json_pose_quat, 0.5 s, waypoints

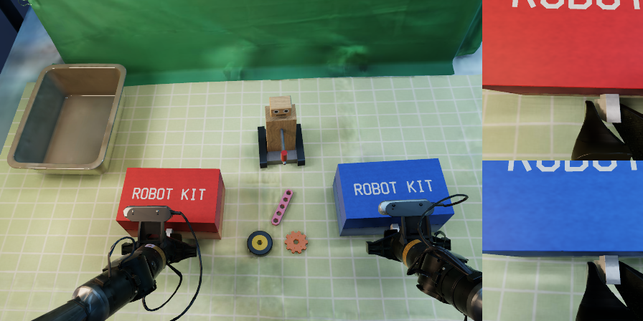R 278 -219 46, 53 4 -84, 7 -100 0, 24. L 259 234 46, 53 0 -85, -1 -100 -1, 24. Camera -2 5 851, 49 10 -87, 5 -100 -8
{"right": {"position": [0.278, -0.219, 0.046], "rotation": [0.009, -0.960, -0.034, -0.279], "gripper": 0.024}, "left": {"position": [0.259, 0.234, 0.046], "rotation": [0.003, -0.961, 0.005, -0.277], "gripper": 0.024}}

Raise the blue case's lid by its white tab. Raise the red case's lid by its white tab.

{"right": {"position": [0.277, -0.219, 0.046], "rotation": [0.009, -0.960, -0.033, -0.278], "gripper": 0.013}, "left": {"position": [0.258, 0.234, 0.045], "rotation": [0.000, -0.961, 0.002, -0.278], "gripper": 0.013}}
